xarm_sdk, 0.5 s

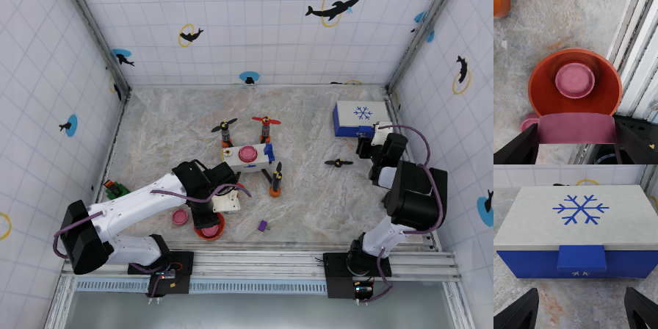R 421 -397 94, 90 -3 -43, -4 -100 0, 61. L 111 152 126, -1 0 -100, -96 -26 1, 53. Camera -172 14 950, 49 2 -87, 1 -100 -2
right.set_servo_cartesian([421.3, -396.9, 93.8, -179.6, -64.6, -2.5])
right.set_gripper_position(564)
left.set_servo_cartesian([111.3, 151.5, 125.8, 179.7, 0.4, -74.7])
left.set_gripper_position(489)

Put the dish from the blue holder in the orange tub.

right.set_servo_cartesian([421.2, -396.7, 93.7, -179.7, -64.4, -2.4])
right.set_gripper_position(574)
left.set_servo_cartesian([111.5, 152.0, 98.9, 179.6, 0.3, -74.6])
left.set_gripper_position(113)
